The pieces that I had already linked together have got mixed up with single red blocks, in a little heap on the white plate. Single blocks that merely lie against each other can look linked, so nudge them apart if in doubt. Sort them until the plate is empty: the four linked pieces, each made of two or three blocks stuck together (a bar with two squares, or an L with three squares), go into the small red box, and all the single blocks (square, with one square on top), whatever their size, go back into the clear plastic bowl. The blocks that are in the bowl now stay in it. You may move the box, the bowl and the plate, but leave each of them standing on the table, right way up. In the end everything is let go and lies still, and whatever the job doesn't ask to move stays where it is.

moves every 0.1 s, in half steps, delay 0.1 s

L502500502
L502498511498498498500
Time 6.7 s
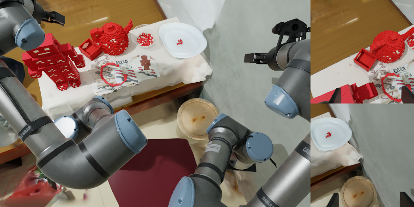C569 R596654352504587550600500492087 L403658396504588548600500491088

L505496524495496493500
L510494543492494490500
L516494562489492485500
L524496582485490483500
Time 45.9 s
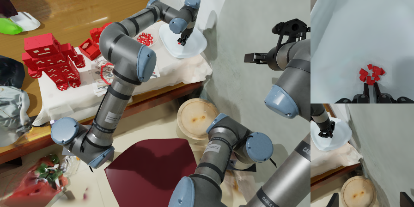C569 R596654352504587550600500492087 L549759451500600500561500579011

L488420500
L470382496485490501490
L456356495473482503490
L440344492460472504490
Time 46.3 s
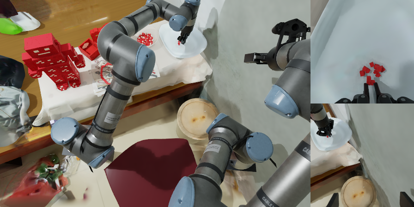C569 R596654352504587550600500492087 L546751450500600497559503580011

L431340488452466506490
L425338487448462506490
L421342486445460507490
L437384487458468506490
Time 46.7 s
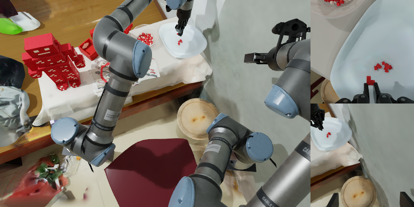C569 R596654352504587550600500492087 L539731449499597477547521586011

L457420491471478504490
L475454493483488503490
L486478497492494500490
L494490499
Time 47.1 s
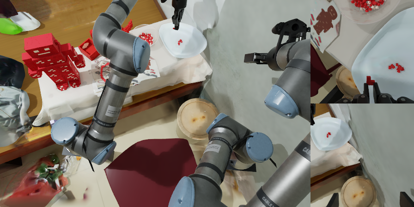C569 R596654352504587550600500492087 L534722448500594466539531586011

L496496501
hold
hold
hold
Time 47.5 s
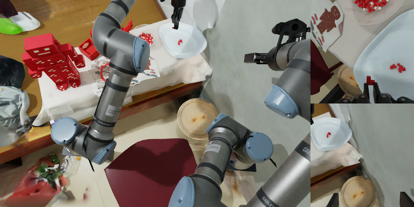C569 R596654352504587550600500492087 L533721448500594465539532586011

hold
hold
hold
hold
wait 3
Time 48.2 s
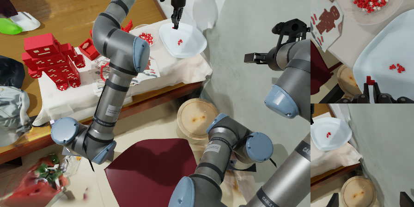C569 R596654352504587550600500492087 L533722448500594465539532586011

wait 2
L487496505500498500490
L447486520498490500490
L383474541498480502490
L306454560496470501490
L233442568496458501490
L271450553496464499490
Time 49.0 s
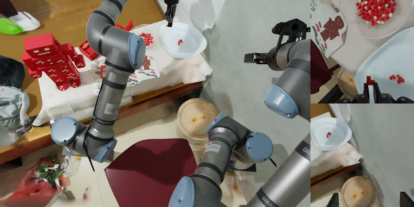C569 R596654352504587550600500492087 L518719453503593464531534589011

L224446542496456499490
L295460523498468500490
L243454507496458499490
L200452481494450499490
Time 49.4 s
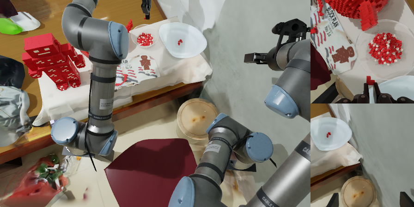C569 R596654352504587550600500492087 L488713458508593463517535592011

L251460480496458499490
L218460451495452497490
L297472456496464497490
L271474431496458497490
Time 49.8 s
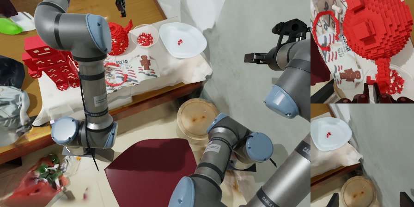C569 R596654352504587550600500492087 L455709455516592463499537593011

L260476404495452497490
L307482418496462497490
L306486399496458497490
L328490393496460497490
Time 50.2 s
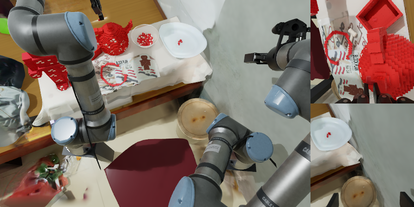C569 R596654352504587550600500492087 L429706445523591465484539590011

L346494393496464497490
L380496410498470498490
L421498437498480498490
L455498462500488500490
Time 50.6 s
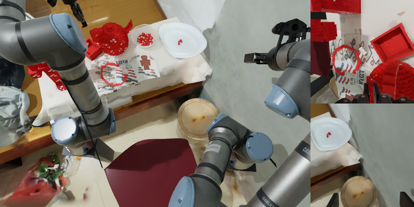C569 R596654352504587550600500492087 L412706434529590467472541587011

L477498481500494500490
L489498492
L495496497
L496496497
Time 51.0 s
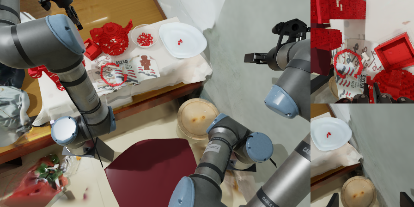C569 R596654352504587550600500492087 L410706431530590467470541586011

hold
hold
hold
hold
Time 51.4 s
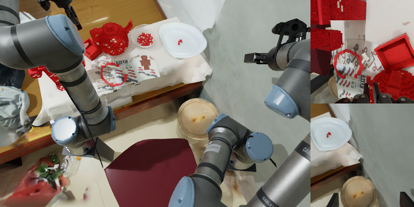C569 R596654352504587550600500492087 L409705431530590468469541586011

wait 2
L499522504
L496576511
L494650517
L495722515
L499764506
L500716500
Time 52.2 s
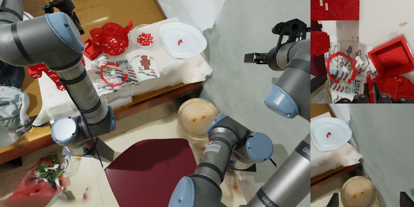C569 R596654352504587550600500492087 L409724433529590468469541586011

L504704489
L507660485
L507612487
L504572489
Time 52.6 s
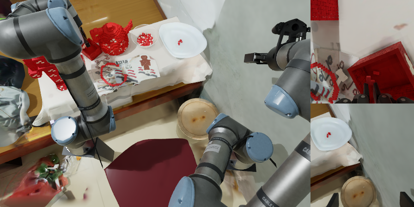C569 R596654352504587550600500492087 L409746432529590468469541586011

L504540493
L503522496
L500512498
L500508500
